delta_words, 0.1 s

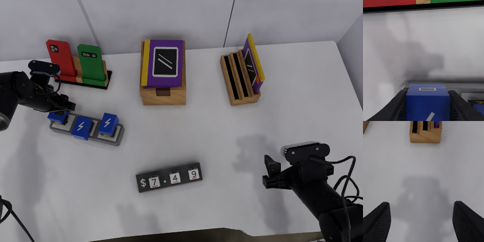R 229 634 163, -14 72 68, 98 1 19, 60. L -339 725 336, 6 97 25, 97 0 -23, 36. Camera 799, 0 93 37, 100 0 0

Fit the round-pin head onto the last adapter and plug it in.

R right 0 tipaway 0 open 1 L down 4 tipaway 0 close 12
